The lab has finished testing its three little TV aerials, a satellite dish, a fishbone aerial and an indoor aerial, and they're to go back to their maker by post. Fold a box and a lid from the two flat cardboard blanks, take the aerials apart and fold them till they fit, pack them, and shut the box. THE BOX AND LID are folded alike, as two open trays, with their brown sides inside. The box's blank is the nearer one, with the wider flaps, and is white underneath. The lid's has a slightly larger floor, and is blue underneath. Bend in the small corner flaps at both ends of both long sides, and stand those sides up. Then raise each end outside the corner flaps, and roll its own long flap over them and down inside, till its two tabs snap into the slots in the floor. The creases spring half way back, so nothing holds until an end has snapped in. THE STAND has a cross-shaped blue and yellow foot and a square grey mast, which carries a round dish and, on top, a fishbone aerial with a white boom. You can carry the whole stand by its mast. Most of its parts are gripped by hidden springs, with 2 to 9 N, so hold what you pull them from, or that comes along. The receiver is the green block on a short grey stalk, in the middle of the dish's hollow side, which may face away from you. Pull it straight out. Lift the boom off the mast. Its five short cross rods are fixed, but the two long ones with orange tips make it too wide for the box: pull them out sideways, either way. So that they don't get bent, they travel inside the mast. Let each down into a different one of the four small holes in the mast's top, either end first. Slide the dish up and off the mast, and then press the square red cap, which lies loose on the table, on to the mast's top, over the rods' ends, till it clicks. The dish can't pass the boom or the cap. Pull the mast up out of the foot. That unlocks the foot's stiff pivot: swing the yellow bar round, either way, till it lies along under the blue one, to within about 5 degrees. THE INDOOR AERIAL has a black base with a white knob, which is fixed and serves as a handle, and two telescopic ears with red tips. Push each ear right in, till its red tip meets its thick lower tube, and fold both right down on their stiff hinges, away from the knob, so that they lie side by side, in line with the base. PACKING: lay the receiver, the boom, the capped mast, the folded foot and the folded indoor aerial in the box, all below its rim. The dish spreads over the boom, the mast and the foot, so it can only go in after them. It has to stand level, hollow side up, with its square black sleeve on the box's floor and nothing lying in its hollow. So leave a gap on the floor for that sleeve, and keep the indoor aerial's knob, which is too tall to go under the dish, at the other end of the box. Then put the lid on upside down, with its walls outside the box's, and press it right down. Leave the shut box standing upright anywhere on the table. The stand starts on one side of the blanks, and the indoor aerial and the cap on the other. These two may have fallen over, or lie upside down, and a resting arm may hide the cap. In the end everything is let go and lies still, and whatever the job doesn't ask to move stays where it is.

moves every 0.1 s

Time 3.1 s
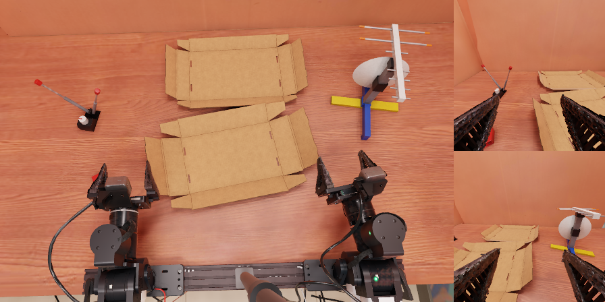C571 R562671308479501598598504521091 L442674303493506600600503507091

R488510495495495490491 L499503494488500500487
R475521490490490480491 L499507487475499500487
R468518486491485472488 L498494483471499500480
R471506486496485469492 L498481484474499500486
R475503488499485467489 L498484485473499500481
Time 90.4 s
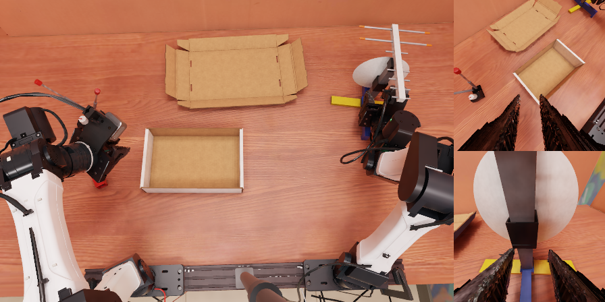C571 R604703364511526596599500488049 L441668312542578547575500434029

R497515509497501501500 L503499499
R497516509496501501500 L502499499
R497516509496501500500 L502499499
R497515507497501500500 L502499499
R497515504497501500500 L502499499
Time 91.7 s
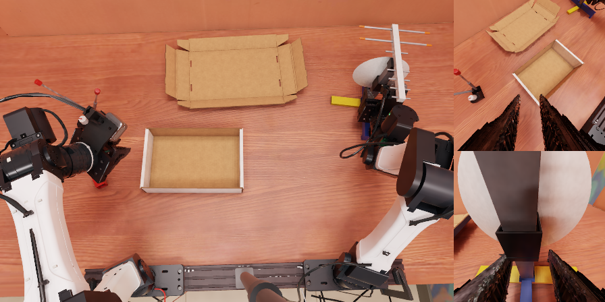C571 R604705368511528595599501488049 L441667312542578547574500433029

R497511500
R498506501
R500502501
hold
hold
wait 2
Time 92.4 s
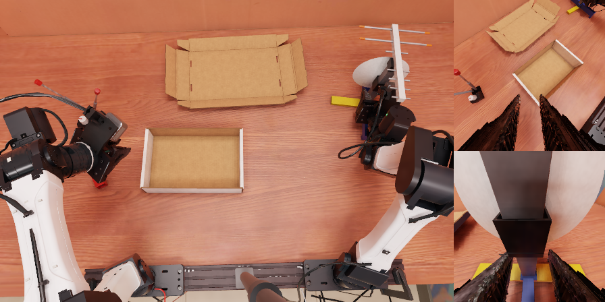C571 R604707368511529595599501488049 L442667312542578547574500433029

hold
R500501500500500500460
R500500500500500500460
R500500500500500500472
R501500500500501500481
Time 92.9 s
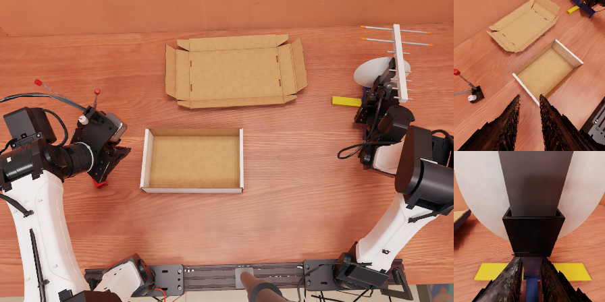C571 R603707368511529595599501488020 L442667312542578547574500433029

R502500500500501500481
R501500500500501500481
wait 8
R499487498
R497474496
R485473487
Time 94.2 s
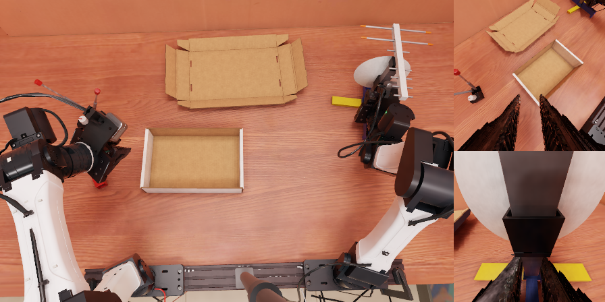C571 R603706367512533594599501487020 L442667312542578547574499433029

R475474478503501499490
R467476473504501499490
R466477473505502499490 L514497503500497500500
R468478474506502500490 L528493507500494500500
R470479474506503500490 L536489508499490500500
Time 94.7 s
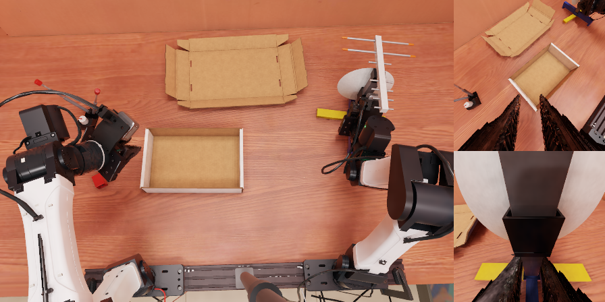C571 R589705356513535593599499486020 L450666313544577547572501431029

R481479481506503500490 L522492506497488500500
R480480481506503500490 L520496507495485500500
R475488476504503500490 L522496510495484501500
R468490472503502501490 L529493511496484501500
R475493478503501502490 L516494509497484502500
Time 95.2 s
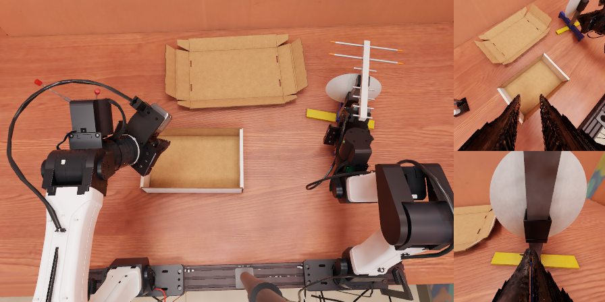C571 R578702349516531594599498484001 L465664314541578546577497436029

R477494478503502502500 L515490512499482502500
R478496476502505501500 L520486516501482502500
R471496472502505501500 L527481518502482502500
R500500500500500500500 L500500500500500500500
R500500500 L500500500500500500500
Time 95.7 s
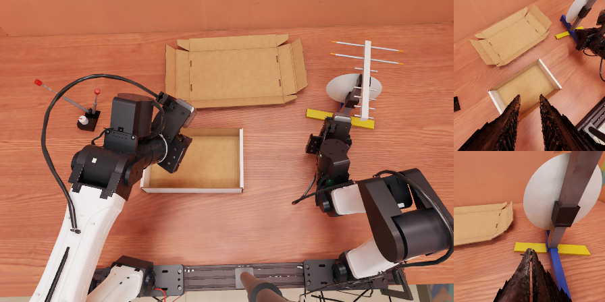C571 R569701344516531594599499483000 L474663315537580547582496442029

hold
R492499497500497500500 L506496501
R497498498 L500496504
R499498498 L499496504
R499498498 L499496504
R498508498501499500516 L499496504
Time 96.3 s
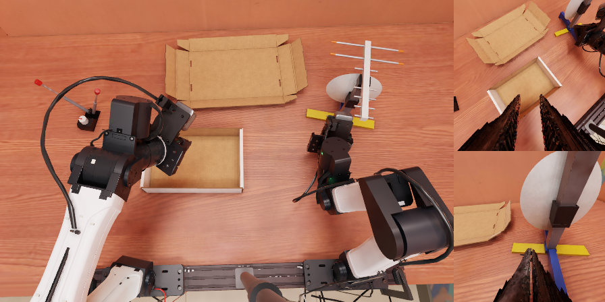C571 R568702344516530594599499483002 L475663314538581545580496440029

R496518499501499500516 L499496504
R507521498498499499527 L499496504
R518515498498500499517 L499496504
R528501501501501500524 L499496504
R533499501501501500516 L498496504
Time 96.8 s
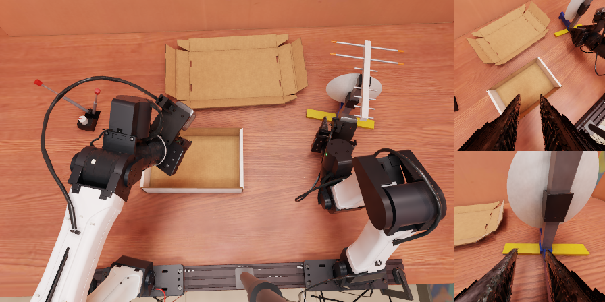C571 R573706345519529594598500481039 L475663314538581545580496441029

R522499501500498500508 L498496504
R512500508500496499500 L498497503
R505500515500495499500 L498497503
R505500518500496499500 L498497503
R504501511499497499500 L498497503
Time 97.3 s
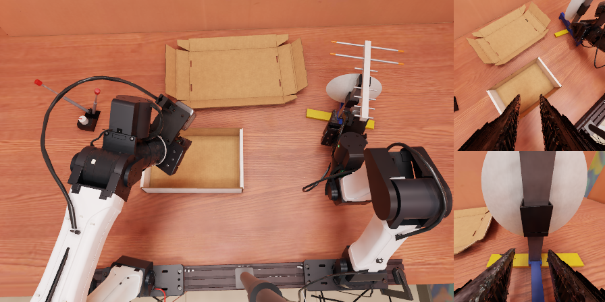C571 R580705350520527594598501479047 L475663314538580546581496441029

R503502508498497499500 L498497503
R502503508498497499500 L498497503
R503501509 L499497503
R503502508 L499498502
R503502507
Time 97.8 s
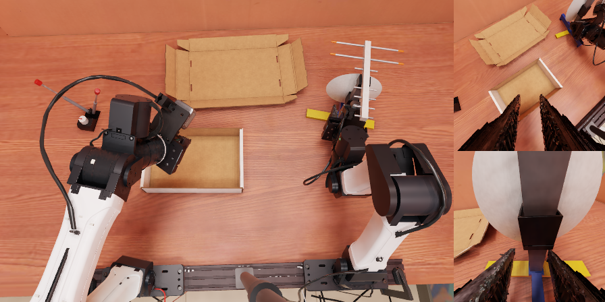C571 R581706354519528594598500480047 L475662314537580547581497441029

R503503507
R503503507
R503502505
R502502502
R502501500
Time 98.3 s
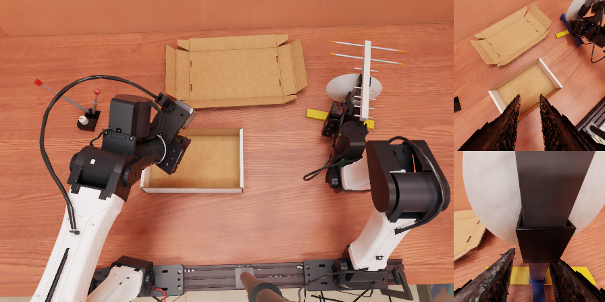C571 R581706357519528594598500480047 L475662315537580547581497441029

R502502499
R502502499
R502502499
R502501499
R502501499
R502501499
R502501499
R502501499
R502501499
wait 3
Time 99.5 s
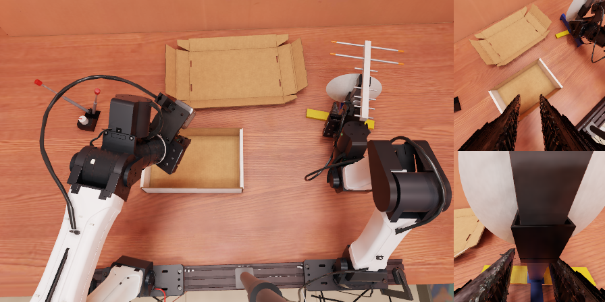C571 R581707357518529594598500481047 L475662315537580547581497441029

R500500499500500500460
R500500499500500500460
R500500499500500501474
R499500499501500501481
R499500499501500501481
